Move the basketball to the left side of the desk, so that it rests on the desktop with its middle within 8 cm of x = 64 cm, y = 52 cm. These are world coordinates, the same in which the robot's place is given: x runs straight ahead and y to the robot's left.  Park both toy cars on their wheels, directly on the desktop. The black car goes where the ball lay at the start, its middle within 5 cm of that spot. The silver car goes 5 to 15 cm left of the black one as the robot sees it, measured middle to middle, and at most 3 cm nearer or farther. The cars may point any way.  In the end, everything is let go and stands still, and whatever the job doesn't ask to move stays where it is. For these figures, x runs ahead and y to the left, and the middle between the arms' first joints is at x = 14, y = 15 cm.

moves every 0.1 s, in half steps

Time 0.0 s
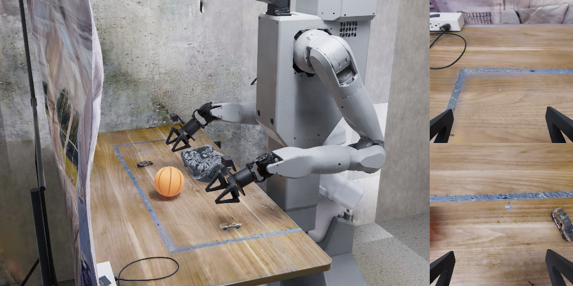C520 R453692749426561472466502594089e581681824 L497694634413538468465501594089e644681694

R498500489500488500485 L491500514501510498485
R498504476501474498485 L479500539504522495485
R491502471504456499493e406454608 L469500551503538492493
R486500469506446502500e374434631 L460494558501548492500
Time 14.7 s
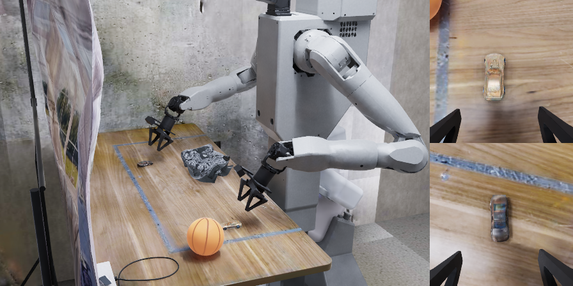C520 R433705781451581466443500582074e545649864 L525705639443581486474499597075e664664649

L502502490
L502502490
L503502491
L503502492
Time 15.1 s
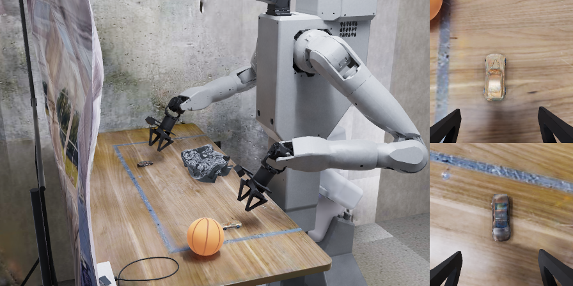C520 R433705781451581466443500582074e545649864 L525705639443581485474500597075e664664649

L501502496
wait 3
R487512489500498500490 L486514493500502500490
R473526480500496500490 L469526485500502500490
R459536472499494502495e443498486 L456538476498502499500e456502433
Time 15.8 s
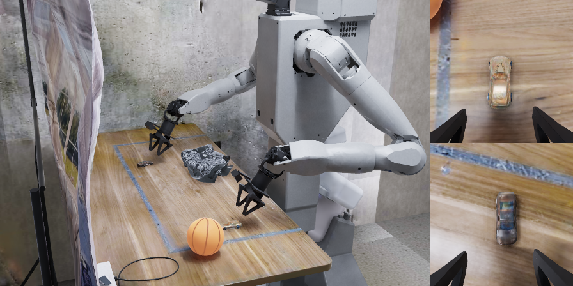C520 R432711777454581465441501580064e542651862 L522710637444581485474500597064e661665647

R447536470499494504500e436496483 L449544477499504502500e451498418
R451530482 L458542476
R453520489 L470536472
R470516489 L479522488e475492457
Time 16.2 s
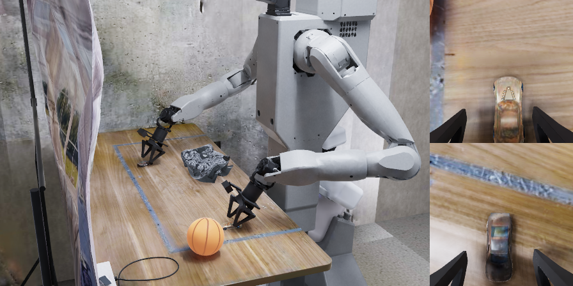C520 R424717775453581465439499579064e534651859 L514717633443581485475501597064e654665636

R490522486e479498493 L485520499e480484450
R495518492e480490501 L493516495
R493512502 L492510482
R500500500500500500500 L500500500500500500500
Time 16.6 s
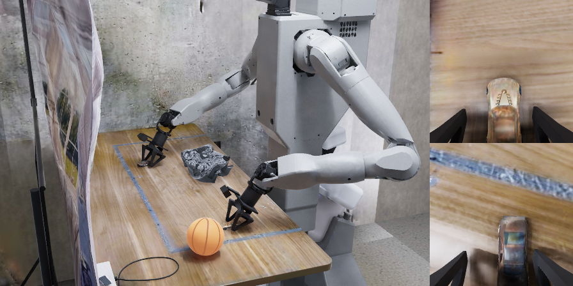C520 R424721772454581463439501579064e532652858 L514721633444581486477501597064e652663631

R500500500 L500500500
hold
hold
hold
hold
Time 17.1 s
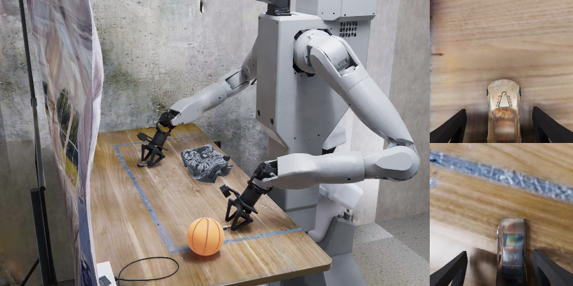C520 R424721772454581463438501579064e532652858 L513721633443581486477500597064e651664631

R494502506502500501460 L497502503500500500460
R488500510502500501460 L495504502500500500460
R489500507500500500469 L496500499499500502470e493494483
R492496504499500502489 L496498499499500502490e496492482
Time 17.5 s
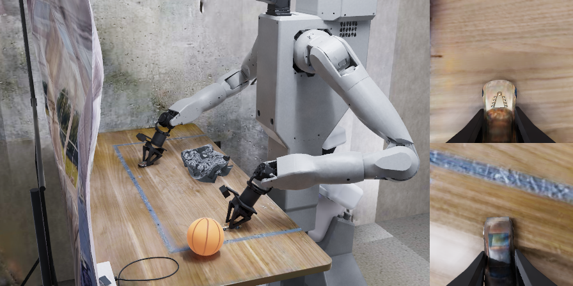C520 R424722773455581463438502579029e532652858 L513721633443581486476500597029e651664630

R496496501499500502490 L500500500498500499490
R498498499500500500490 L501500496498500499490
R498498499500500500490
hold
R498486499 L500488500
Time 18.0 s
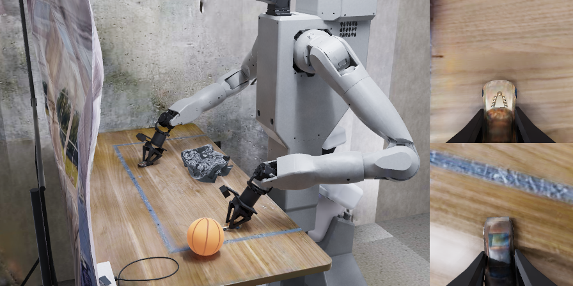C520 R423721773455581463438502579029e531651858 L513721633443581486476500597029e651663629

R500476500 L500478500
R501462498e487470519 L499464504e494482468
R501454498e483464524 L495452502e490478458
R501462496 L491458501
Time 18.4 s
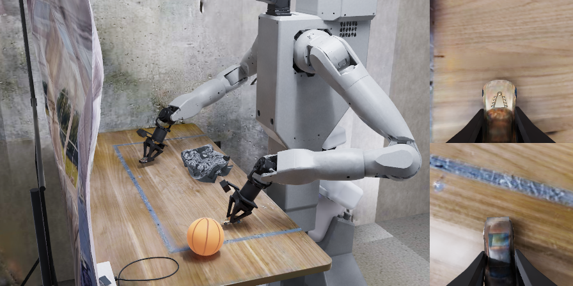C520 R425715772455581463438502579029e530647861 L513716634444582487477500597029e650660625

R496466492 L486468503
R499482491 L492484505e488494481
R502496494e494490504 L496494505e492490482
Re494490504 L498496499
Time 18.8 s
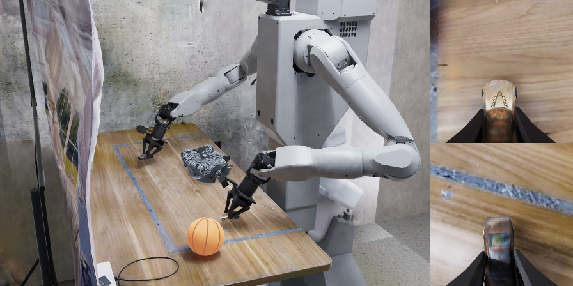C520 R425713771455581462438502579029e529646861 L512713635444582487477500597029e649659622

hold
R492492504
R496494501
hold
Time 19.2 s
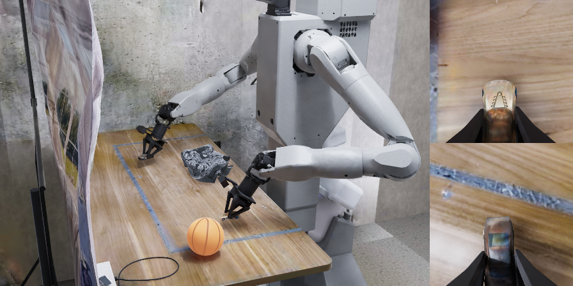C520 R425712771455581463438502579029e529645862 L512713635444581487477500597029e648659622

hold
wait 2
R510498478500496500490 L485496512500504500490
R521494454500492500490 L470494525500510500490
R535490415499484502490 L443488541500522500490e433502455
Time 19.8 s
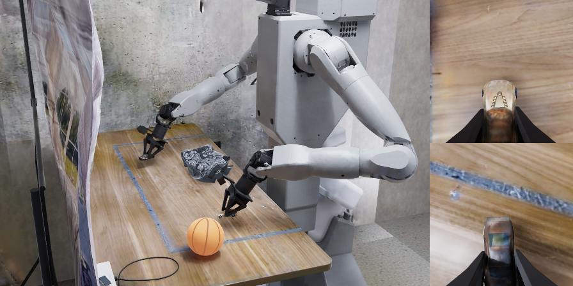C520 R427711766456581462435500576029e527646860 L508712638442581489481500598029e645660620

R547490387499480502490e474520472 L427488550499530502490e411496440
R553490370497474501490e464520464 L407488558497542501490e386494432
R547482368497472501490 L392488565496550501490e366496435
R537482373497472503490 L374492578495560502490e344496437
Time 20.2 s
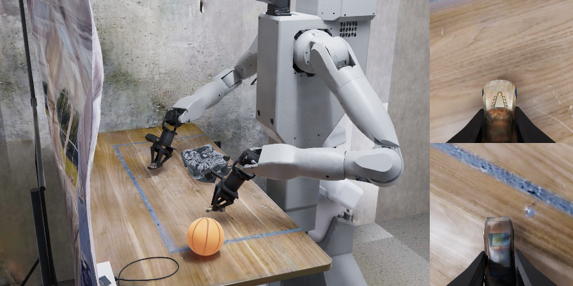C520 R438712743463582456423500563029e522651853 L498711648441581500498499600029e632660613

R544490367497470503490 L361496592497570503490e321492438
R553500366497470501490e453526441 L352508604497574501490e303490444
R553504366497472501490e449524435 L345516612496578501490e284488450
R543504373497476501490 L347524606496576501490e286484457
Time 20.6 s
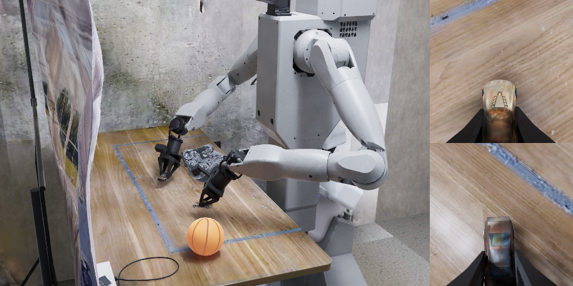C520 R450714718474582449411500546029e515657842 L487712657441580511517499598029e619661609

R531506384497480503490 L348530603494572500490e285482465
R527514408496486501490 L362534593494564500490e301482473
R527522431498492499490e476512455 L373538586494556500490e317484483
R518522456e479502471 L389536573494546500490e339484487
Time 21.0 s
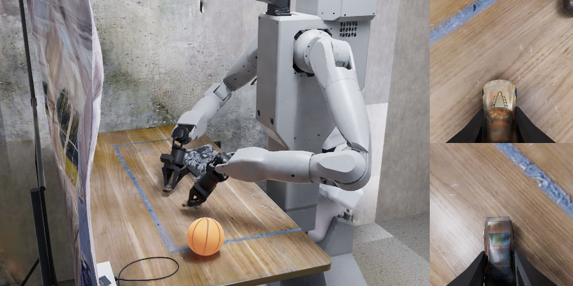C520 R457719701478581446407500538029e510662830 L477716665445581521534499594029e605660606

R506516472 L405536557494536500490e361484490
R491506484 L422528540496526501490e388482492
R498510489 L439522527496518501490e414484492
R503512492e484490498 L455512513497510503490e441486494
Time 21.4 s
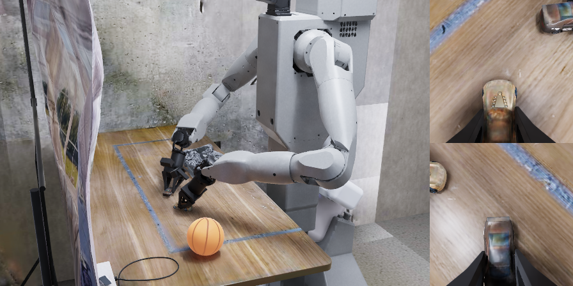C520 R456721699477581446408499539029e508662828 L468721671448581526545501589029e591658605

R505512491e479486499 L471502502
L491502501
R492500504 L501504503
R498502506
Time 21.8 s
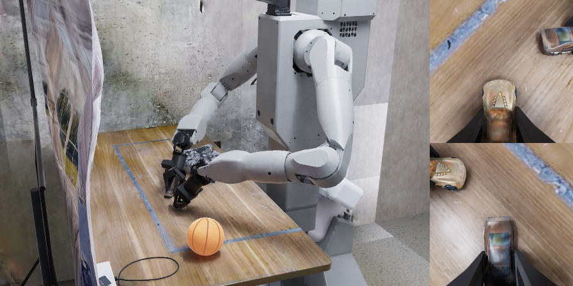C520 R457722697478581445407500538029e506660828 L465721671447581526546502589029e588657604

L501504503
L501504504
L501502503
hold
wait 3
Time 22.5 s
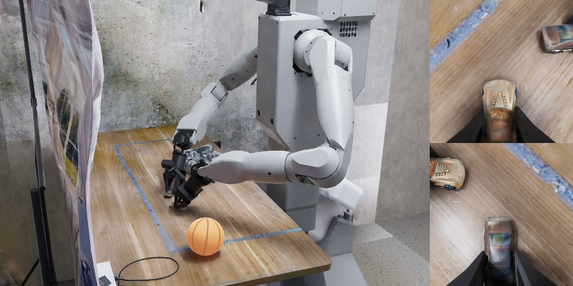C520 R457722697478581445408500538029e506660828 L466721671447581526546502589029e588657604

R500500500500500500528 L499500502500500500528
R500500500500500500528 L499500502500500500528
R500498500500500500520 L499498502500500500519
R501496498e482484504 Le490484488
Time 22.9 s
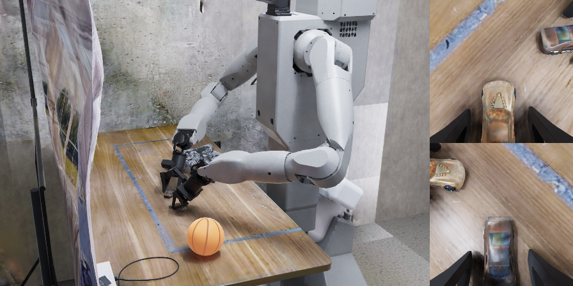C520 R457722697477581446408500538054e505660828 L466721672447581526546501589055e588657604

R501482504e479476512 L505482498e493476478
R499464508 L506464489
R503440522 L518440474
R511432534 L530432468
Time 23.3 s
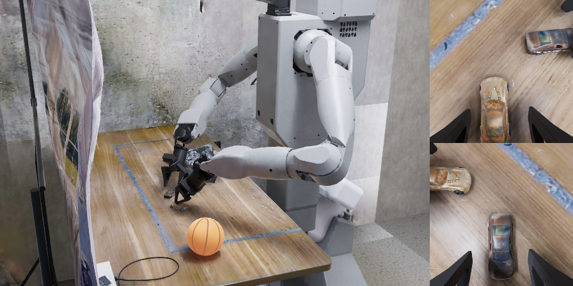C520 R459714700477581445408500538054e503655833 L469714672447580528547500588055e589653600

R518434549e494448559 L546436466
R520442558e492440565 L554446462e540436448
R519460554 L552464468e534440453
R505464538 L541474470
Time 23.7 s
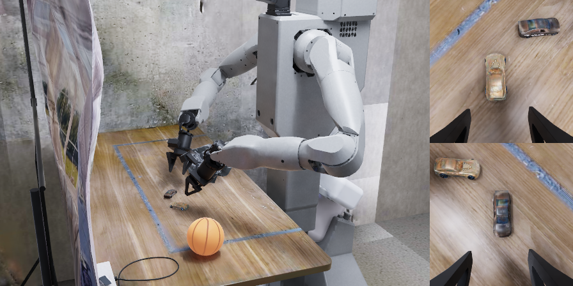C520 R462704710477581446408500538054e503646843 L479704666449581527547500588055e596644593

R500482519 L514482479
R505496504e494486506 L503494491
R503500499e491490501
R499496497
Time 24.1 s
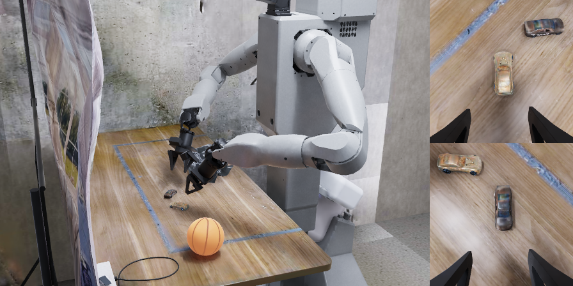C520 R464703711479581446407501538054e503644845 L479702664447581526546502589055e597642591

R492492497
R496494499
hold
hold
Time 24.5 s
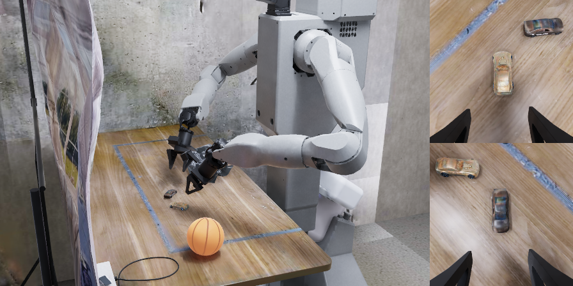C520 R463702711478581446408500538054e503644845 L479702664447581526546501589055e597642591

hold
hold
hold
hold
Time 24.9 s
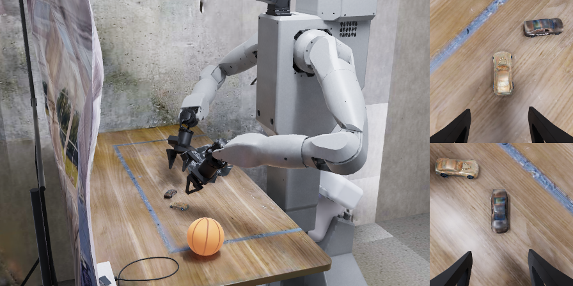C520 R463702711477581446408500538054e502644845 L479702664447581526546501589055e597642591

hold
hold
hold
hold
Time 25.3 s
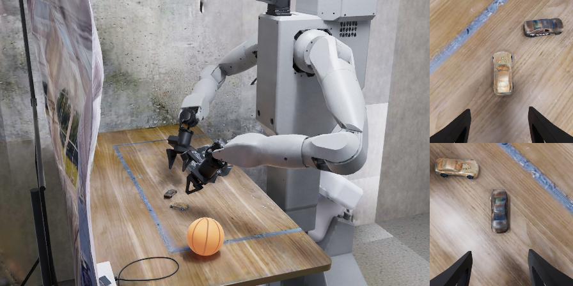C520 R463702711477581446408500538054e502644845 L479702664447581526546501589055e597642591

hold
hold
hold
hold
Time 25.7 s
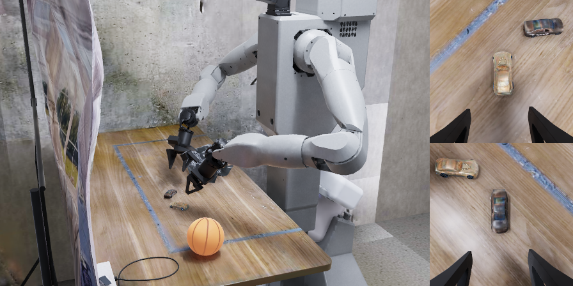C520 R463702711477581446408500538054e502644845 L479702664447581526546501589055e597642591

done
